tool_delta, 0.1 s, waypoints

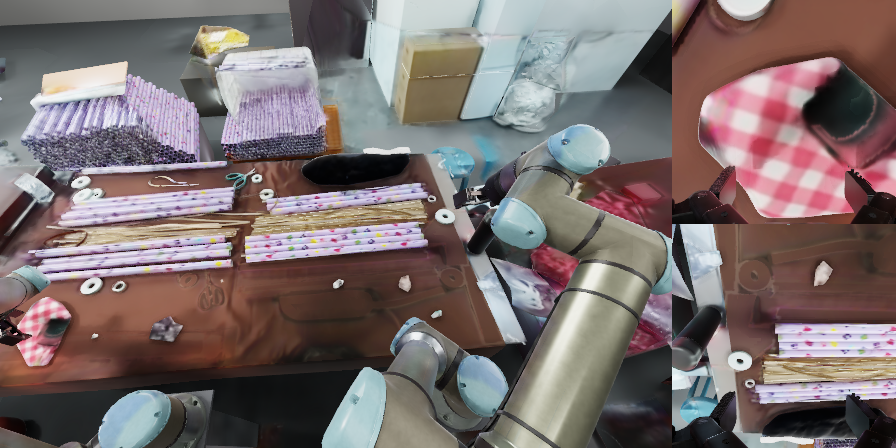R 342 546 489, -6 89 45, -99 -2 -10, 88. L -1004 900 305, -12 98 13, 65 18 -73, 87. Camera 955, -1 79 62, 100 1 0

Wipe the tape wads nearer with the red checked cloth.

L502501503500500501500
